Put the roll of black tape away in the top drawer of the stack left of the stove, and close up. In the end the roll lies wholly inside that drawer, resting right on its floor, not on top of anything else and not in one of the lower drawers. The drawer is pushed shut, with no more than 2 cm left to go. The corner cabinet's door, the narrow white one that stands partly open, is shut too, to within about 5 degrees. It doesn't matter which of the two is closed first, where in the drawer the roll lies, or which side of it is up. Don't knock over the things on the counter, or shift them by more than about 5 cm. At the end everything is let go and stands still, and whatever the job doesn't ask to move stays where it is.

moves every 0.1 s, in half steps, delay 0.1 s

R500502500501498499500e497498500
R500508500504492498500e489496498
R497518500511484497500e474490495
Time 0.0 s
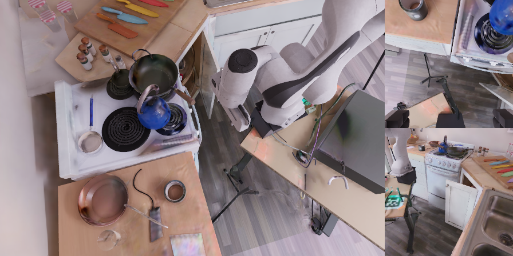C568 R534687337500600500455500589078e637600387

R496530499520472496500e456482492
R494546497529460492500e434474485
R491562495536448487500e410468476
R487574493542438484500e390464466
R480582492549428483500e374462454
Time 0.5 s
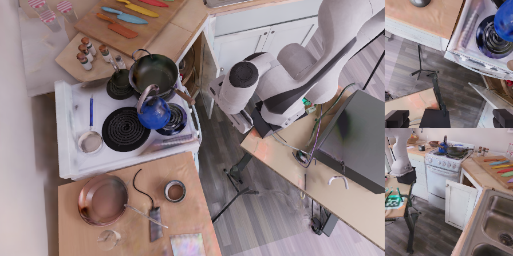C568 R534692337500599513438489578078e631599386

R473586488554420480500e360466439
R468592484559412478500e354472422
R465596479563406476500e349480404
R462602476567400475500e352490387
R459606470571394473500e355504371
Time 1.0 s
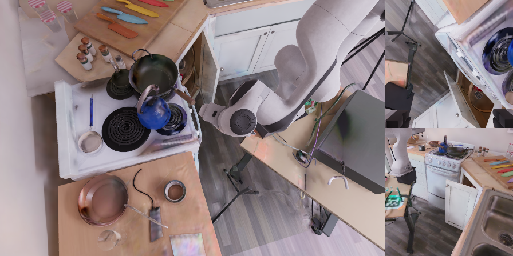C568 R531706336492589544407477529078e612594377

R458610463575390472500e365518355
R459614456580386470500e375534340
R460618446584384471500e389550331
R465620438585382473500e407564324
R469622430588380476500e428580316
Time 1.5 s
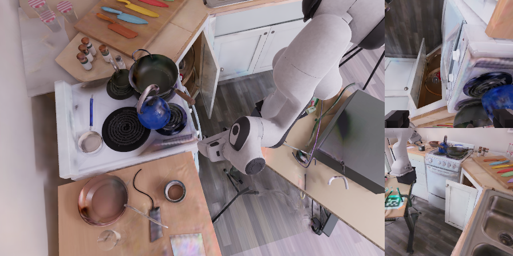C568 R526724330463567564412497453078e592597355

R473624426590380477500e451594315
R480628424593382480500e472606318
R486630424593384482500e489616323
R494632424593386485500e507626334
R503634426590390488500e523632346
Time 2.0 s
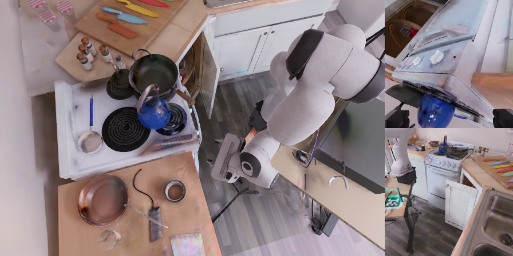C568 R524745317424543548471544415078e585611327

R512632432587394491500e537634360
R518630437582398494500e548636375
R522624447578402499500e556632393
R525618455571408500500e558628409
R526610464567416502500e560620424
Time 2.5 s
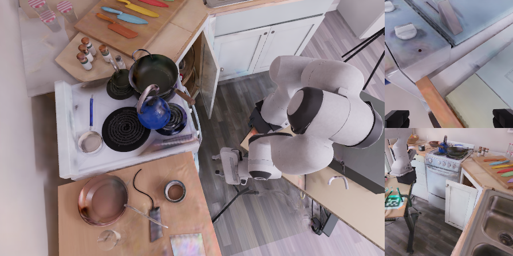C568 R529768305407535510525581448078e591631305

R524600471560426503500e557612438
R522586477551436504500e553598451
R518572484541446506500e548584463
R512556487531456505500e539568473
R505540491521468503500e528550482
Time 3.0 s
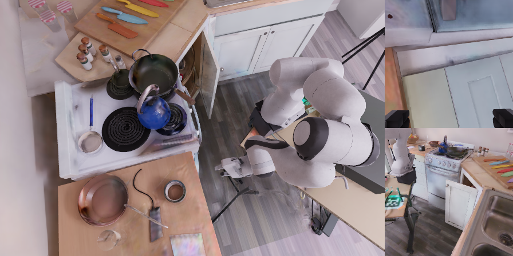C568 R535783301409537483539591490078e600647296

R498526493513480504500e517534488
R494514495507488504500
R494508495504490504500
R494508495503492503500
R496508496503492503500
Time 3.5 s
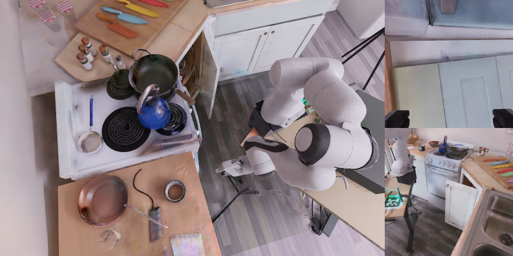C568 R536786301410538478539592499078e602651294

R494508497503492503500
R494508497503494503500
R496506499
R499506499
hold
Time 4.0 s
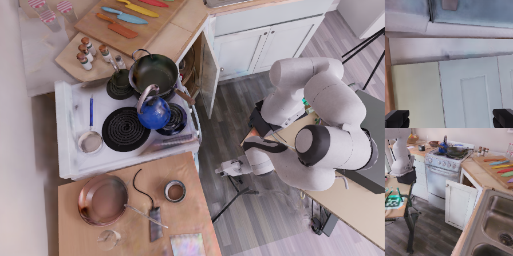C568 R535787301411537476538592502078e602653294

hold
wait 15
R482506516
R463516531
R442528547
R429540562
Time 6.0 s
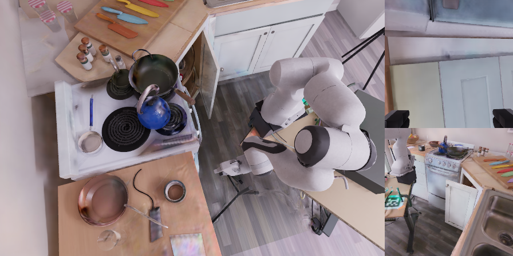C568 R533787301411537475538593502078e601654293

R431546562
R427552555
R424554547
R433548534
R424542520
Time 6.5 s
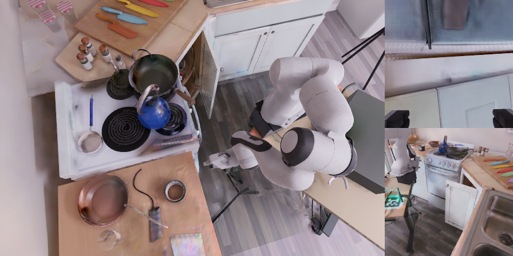C568 R520792312410538477538592502078e593661293

R417536504
R422528493
R430526490
R450524492
R467524494
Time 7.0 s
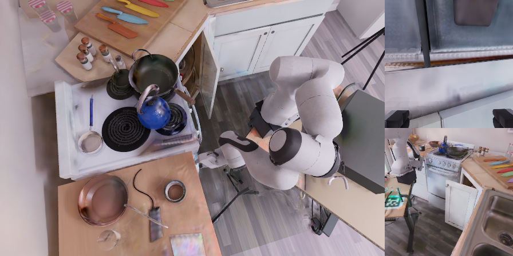C568 R507794312410536476537593502078e587666294

R483524492
R491524489
R497522486
R499522483
R503520479
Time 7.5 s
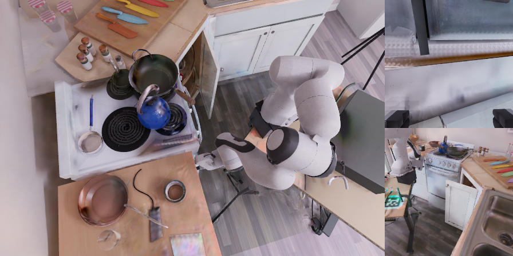C568 R504794310410536475537593500078e585666294

R506520476
R513518463
R517518450
R523518434
R528518417
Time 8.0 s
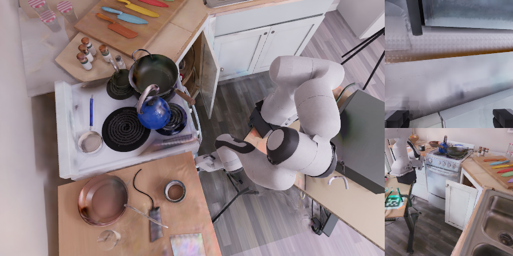C568 R504795308410536476538593499078e585666294

R532518418504494498500
R537518419504492498500
R555518420496494493500
R572516422488496486500
R595516424478502480500
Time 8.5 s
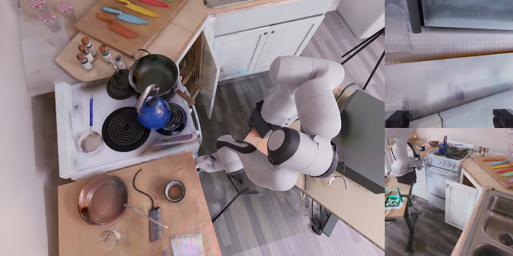C568 R504795308409536480537593497079e586666294

R613514425468504473500
R632514429462508470500
R642512430459510468500
R645510430458512466500
R645508430456514465500
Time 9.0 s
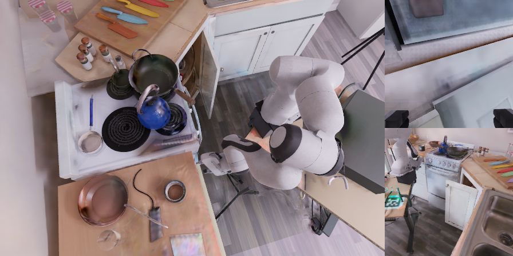C568 R514795309411543482546585475080e586660295

R643506428456516465500
R640506428456516465500
R637504428458518466500
R632502429461516466500
R612504427468510473500
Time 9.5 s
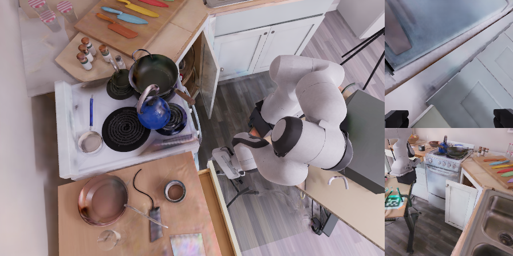C568 R531794310416552485551568447080e586652297

R602504426471508476500
R592504424472506477500
R588504423474506478500
R582506423478504480500
R579506424479502481500
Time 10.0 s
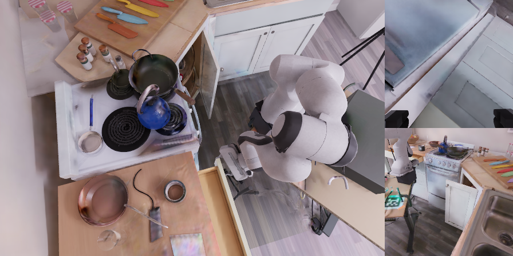C568 R540793311419558487550554432080e585647299

R576506424481500482500
R575506422482500484500
R575506422482500484500
R575506422482500484500
R571506424484498485500
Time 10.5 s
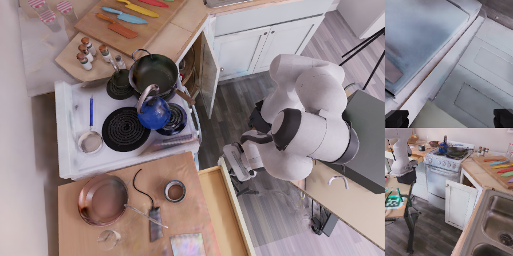C568 R544792311421561488547547426080e584645300

R565506421485494486500
R559508421488492489500
R555508420488492489500
R552508420490490490500
R552508420490490490500
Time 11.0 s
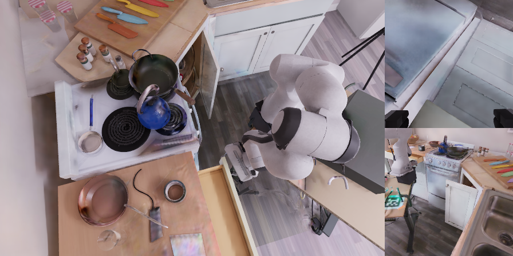C568 R546792311422562489546544423080e584644300

R552508420490490490500
R552508420490490490500
R552508420490490490500
R539506446490490490500
R525504474490490490500
R523504475490490490500
R513472495492494488500
R501440514497502486500
R501394514499508483500
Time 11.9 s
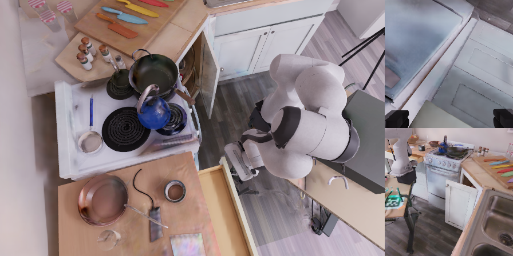C568 R546791311424564486549542424079e584641302

R502352513504516481500
R499324504508520477500
R503358503507514484500
R499356501508516483500
R485362502512520478495
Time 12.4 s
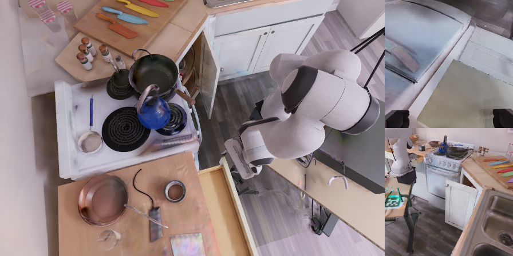C568 R544770311430571493547538420079e585620317

R469358498517526472495
R441358484517528467495
R424358476517528464500
R421386473511524464494
R421412470507520466494e503470573
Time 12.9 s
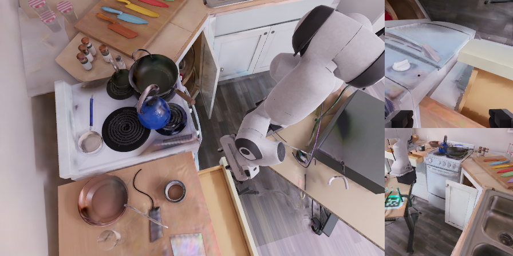C568 R535747309443581513539541418068e587603339

R422432466505518469500
R440458471502512477500
R441476467498510479496
R438488464496510477500
R425492457493512475500
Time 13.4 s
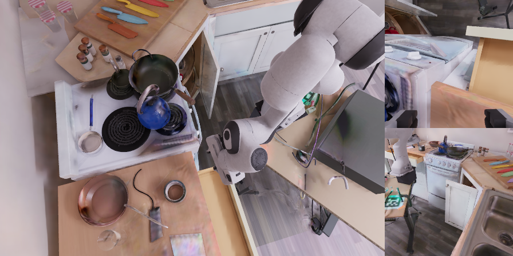C568 R522735305459589521536537414060e587599348

R435500461495508482500
R428512457494508480500
R426524453492508479500
R417528445491510475500
R427528452492508482500
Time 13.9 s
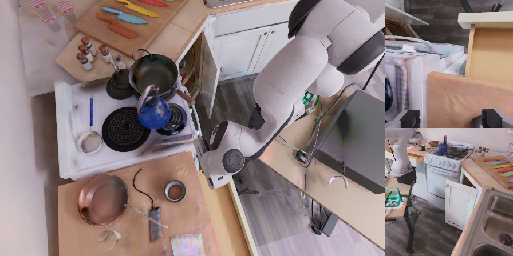C568 R510731300473595518534527410058e583601346

R423534450491508481494
R423538448488508478494
R422538443485508475500
R429534450487506479505
R435536453488506481500
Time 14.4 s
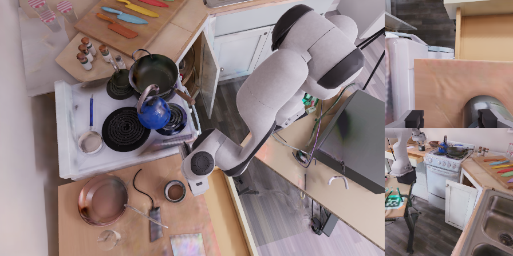C568 R497734293485598511531516406051e574607341

R446534455488504483500
R456532456488504483500
R462530459490502485500
R468526464491502486500
R472524468492502488500
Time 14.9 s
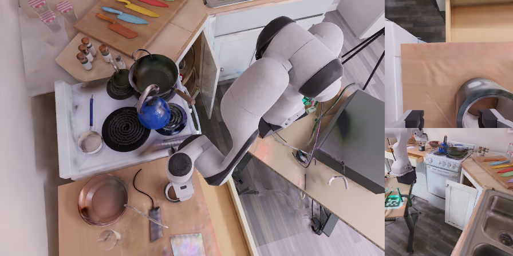C568 R488737288493600506528508404051e566613339

R476522470491502489500
R479522472491502489500
R482520472491500489500
R481520474493500490500
R485520475493500490500
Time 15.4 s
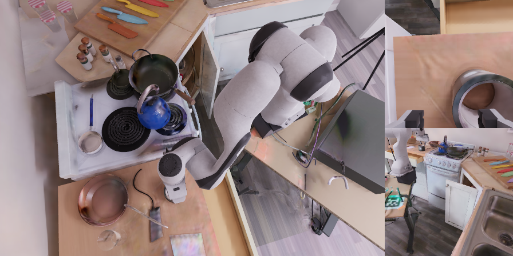C568 R484738286496600503526504404051e562616338

R491518478494500492500
R495518479496498493500
R498516482496498493500
R499514483496498493500
R499514483496498493500
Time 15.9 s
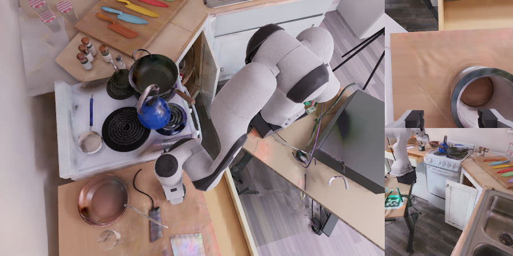C568 R482739285498600502526502403051e561617338

R497512486
R495510490
R497506494
hold
hold
